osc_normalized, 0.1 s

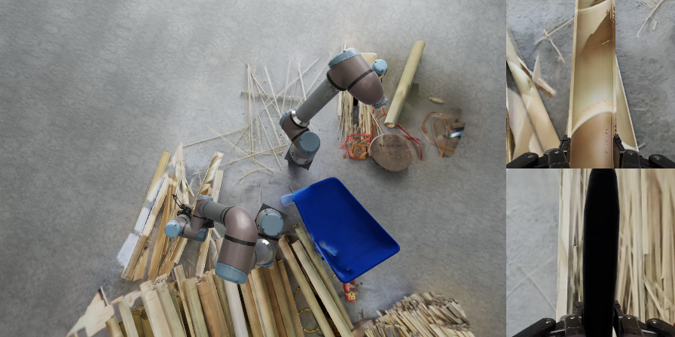R -160 -769 151, 0 0 -100, -93 -37 0, 34. L 420 385 186, 2 -23 -97, -100 -8 0, 46. Camera 116 208 1648, 7 -15 -99, -90 -44 0

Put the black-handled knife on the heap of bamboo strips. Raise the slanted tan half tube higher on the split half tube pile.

[-0.022, -0.007, -0.091, 0.000, 0.000, -0.007, 1.00, 0.005, 0.009, -0.034, 0.000, -0.001, -0.005, 0.87]
